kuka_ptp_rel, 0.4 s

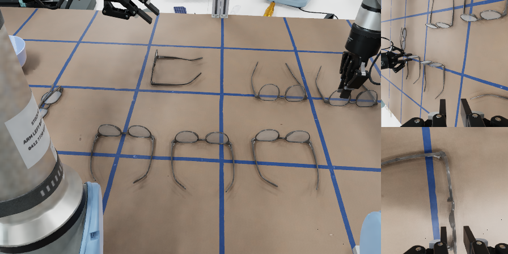R joints 81 -69 108 -121 -89 85, 535 -320 45, -14 4 -99, -99 7 15, 22. L joints -75 -95 -107 -81 45 -166, 526 176 243, 2 -74 -68, -11 67 -73, 20. Camera -134 47 572, 69 4 -72, 6 -100 1

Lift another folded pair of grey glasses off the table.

R: PTP_REL {A1 -1.32, A2 -3.45, A3 -2.49, A4 5.52, A5 -0.24, A6 2.97}
R: GRIP(21.6)
L: GRIP(20.4)
